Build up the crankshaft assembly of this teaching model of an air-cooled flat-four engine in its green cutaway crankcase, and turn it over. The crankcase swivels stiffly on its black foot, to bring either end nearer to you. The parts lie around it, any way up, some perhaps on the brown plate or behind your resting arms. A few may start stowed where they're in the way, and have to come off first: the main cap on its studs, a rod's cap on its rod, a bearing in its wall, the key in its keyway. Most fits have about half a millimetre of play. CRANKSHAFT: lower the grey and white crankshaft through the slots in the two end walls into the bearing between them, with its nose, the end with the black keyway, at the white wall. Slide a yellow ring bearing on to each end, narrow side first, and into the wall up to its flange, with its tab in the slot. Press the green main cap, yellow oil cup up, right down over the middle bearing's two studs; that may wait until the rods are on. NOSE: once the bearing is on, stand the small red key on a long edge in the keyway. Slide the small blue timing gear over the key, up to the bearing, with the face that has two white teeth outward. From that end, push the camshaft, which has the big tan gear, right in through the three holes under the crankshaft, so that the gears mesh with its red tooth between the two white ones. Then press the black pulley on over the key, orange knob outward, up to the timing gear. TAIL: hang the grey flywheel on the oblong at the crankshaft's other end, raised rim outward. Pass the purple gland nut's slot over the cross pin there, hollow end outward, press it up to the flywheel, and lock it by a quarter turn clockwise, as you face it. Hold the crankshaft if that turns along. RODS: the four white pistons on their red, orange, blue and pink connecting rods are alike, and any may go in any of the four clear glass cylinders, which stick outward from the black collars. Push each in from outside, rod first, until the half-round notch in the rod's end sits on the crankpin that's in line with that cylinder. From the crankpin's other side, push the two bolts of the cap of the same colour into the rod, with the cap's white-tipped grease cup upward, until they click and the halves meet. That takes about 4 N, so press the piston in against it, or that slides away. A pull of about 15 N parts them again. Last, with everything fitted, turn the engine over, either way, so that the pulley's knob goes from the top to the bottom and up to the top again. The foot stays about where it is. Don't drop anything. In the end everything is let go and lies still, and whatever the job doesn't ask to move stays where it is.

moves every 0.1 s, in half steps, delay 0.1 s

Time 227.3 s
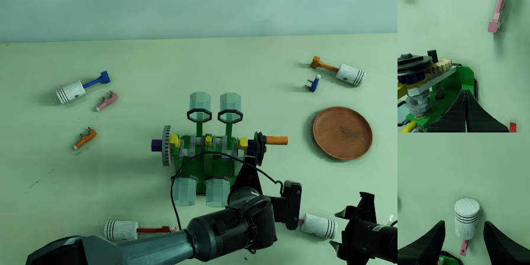C563 R574699292482593533475528408051 L524685307502589545489545411000

hold
hold
hold
L490500499
L480502499502500502500
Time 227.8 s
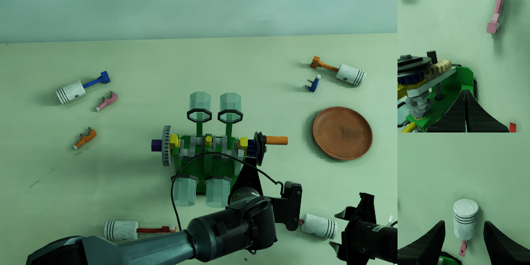C563 R574699292482593533474528407051 L524685307502589545488545411000

L469500496
L463492495
L459486496
L451488495
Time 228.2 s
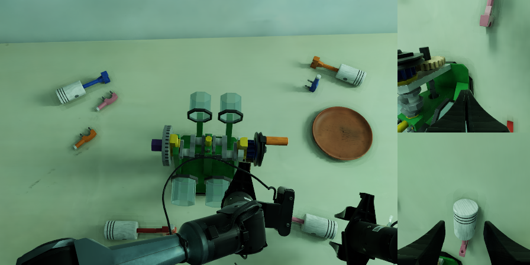C563 R574699292482593533474528407051 L521687305504590544487544411000

L441492496503496504500
L435496499501494506500
L432498504501494508500
L430500506501492508500
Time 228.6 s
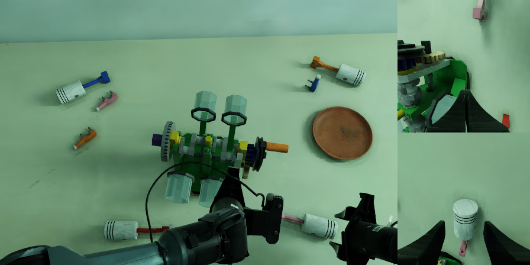C563 R574699292482593533474528407051 L516685302507589544486545412000

L429500510503492508500
L427500513503492506500
L428500519503492506500
L428500520503492506500
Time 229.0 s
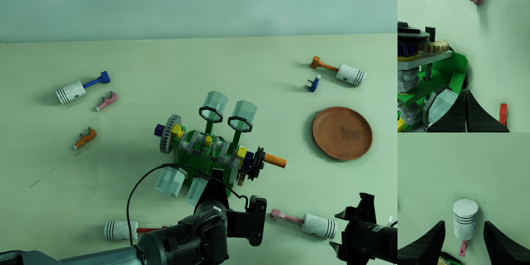C563 R574699292482593533474528407051 L509685302507589544486545412000

L429500524503492508500
L425500527503494510500
L426500531501494510500
L426500535503494508500
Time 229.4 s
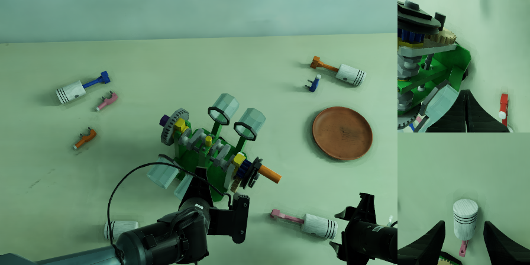C563 R574699292482593533474528407051 L501685303507589544487545412000

L431498538503494508500
L435498540503494506500
L439496541503496506500
L442496543503496506500
